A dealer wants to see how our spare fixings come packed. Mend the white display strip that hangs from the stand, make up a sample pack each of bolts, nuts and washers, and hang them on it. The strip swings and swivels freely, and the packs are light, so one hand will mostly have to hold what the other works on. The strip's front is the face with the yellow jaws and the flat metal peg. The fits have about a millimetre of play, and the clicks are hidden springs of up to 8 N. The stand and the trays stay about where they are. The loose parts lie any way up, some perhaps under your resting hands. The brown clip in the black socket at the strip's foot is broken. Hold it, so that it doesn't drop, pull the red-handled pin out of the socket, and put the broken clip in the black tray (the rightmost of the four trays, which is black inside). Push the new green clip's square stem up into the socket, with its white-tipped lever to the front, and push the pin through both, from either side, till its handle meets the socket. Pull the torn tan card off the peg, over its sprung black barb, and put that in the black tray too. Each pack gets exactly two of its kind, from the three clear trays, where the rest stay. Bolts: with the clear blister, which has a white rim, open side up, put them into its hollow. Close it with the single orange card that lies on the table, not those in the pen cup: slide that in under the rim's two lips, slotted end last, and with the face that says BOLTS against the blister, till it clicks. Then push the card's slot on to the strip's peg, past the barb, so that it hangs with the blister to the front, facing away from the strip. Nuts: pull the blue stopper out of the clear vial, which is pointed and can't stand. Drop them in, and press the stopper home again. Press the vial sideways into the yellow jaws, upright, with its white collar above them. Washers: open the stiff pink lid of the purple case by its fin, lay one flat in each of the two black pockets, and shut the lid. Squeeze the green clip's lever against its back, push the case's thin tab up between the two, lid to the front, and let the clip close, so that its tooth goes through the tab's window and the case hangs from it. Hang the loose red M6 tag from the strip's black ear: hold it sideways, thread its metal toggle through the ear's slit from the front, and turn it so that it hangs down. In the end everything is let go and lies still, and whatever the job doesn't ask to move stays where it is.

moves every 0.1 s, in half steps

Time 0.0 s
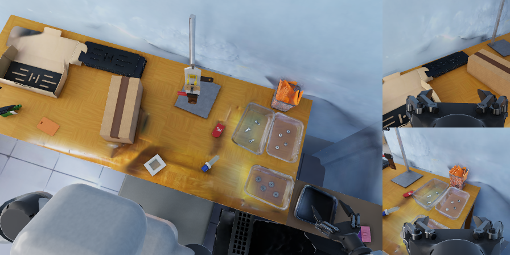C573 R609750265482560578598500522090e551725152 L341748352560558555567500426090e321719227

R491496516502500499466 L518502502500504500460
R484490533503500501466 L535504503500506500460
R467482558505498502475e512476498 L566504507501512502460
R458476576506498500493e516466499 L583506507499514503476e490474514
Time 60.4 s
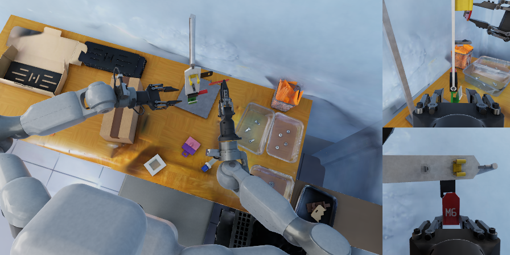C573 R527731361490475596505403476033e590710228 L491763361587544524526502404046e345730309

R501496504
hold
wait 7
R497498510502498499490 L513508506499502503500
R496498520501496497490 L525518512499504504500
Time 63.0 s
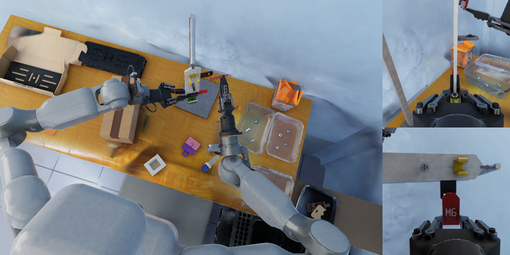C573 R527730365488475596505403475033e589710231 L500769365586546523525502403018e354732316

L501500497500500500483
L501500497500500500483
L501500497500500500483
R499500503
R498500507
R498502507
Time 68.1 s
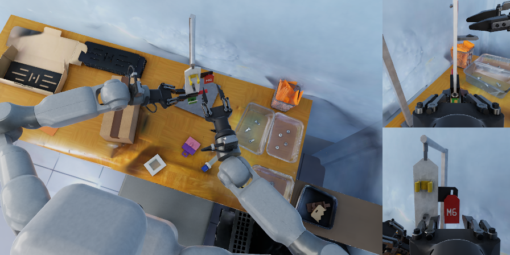C573 R517740358475513596597495526047e590706216 L501769364586545523525502403018e353727318

R535518422493486481500 Le498484507
R540540438487472462500
R556556479485466450500
R551560512486462448500
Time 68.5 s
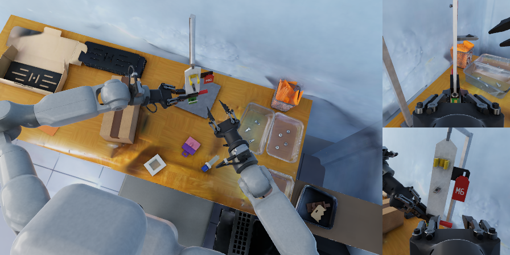C573 R521750348459530586583474549047e589701202 L501769364586546523525502403018e353725319

R541560520486460446500 L499500503500506500490
R524560509486458446500 L499500503500512500490
R514556491486458448500 L499500504500518500490
R508558480486456448500 L500500506500522500490
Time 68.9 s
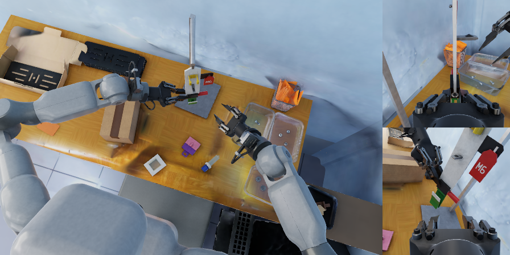C573 R525764346452557566549455575047e590702210 L501769364588545513514501401018e354723320

R503560472484456448500 L501500508500530500490
R502560470484456448500 L501500508502534499490
R495562460484454448500 L502500512502536499490
R490564453484454448500 L502500512500536500490
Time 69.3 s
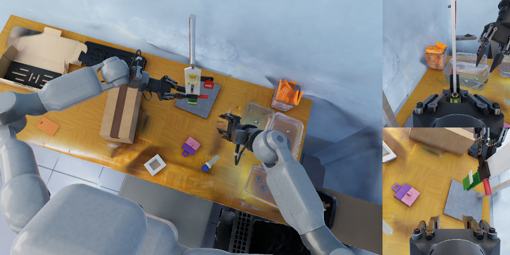C573 R527778338461581543504455589047e591702220 L501769363589545490488501401018e361721325

R485564444484454448500 L503500514501536502490
R481564439484454448500 L503500514503534501490
R473564422484454448500 L503500516502534499490
R467564405482454449500 L504500511500536500490e579506528
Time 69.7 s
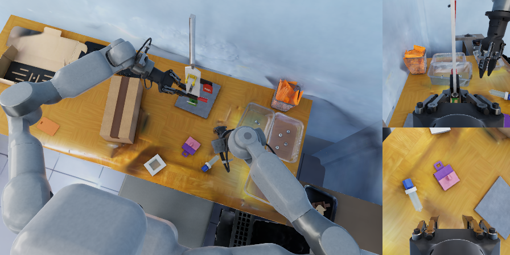C573 R525791323485596523462472588047e590701233 L501769363582545466461502408018e373719331

R465558404485458457500 L503500514500530500490e578506524
R466550414487462462500 L505500513500524500490
R474540431490470470500 L502500512500518500490
R477530445492476475500 L503498514500514500490
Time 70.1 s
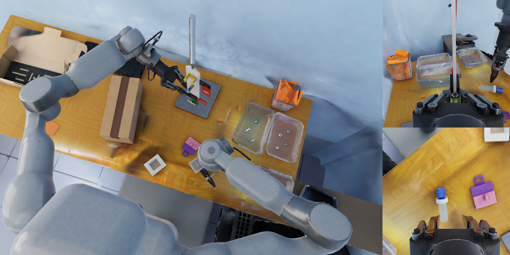C573 R520801308506599514438493578047e587701245 L502769363575545451445502417018e386719335

R484522461494484483500 L501498510500510500490
R485518469494488489500e486476545 L501500510500506500490
R493512481496492493500e488470534 L501500508
R499504492498494494500 L500498506500502500490e510482505
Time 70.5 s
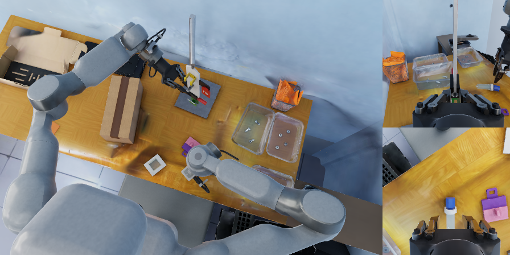C573 R518804302512599511432500573047e585698252 L502769364572545448441502419018e391719336

Le506484504
hold
hold
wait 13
L500500500500500500529
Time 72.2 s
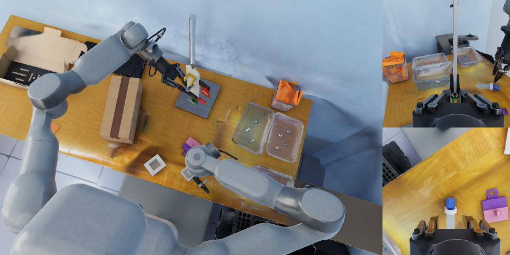C573 R518804302513599511432501573047e585698253 L502769365572545447440502420019e392717336

L500500500500500500529
R500518500 L499502498500500500525
R501534502e493496515 L499504498500500500508
R504548499e492498520 L499504498
